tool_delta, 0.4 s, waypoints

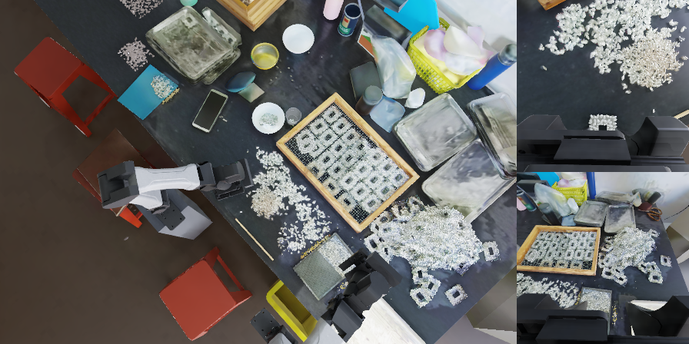R 306 1106 -43, 53 67 52, 70 -1 -71, 74. L -127 1305 231, 30 95 8, 26 0 -97, 46. Camera 1320, 0 98 22, 100 0 0

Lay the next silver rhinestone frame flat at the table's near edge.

R500500500500500500500 L504500498500501500489
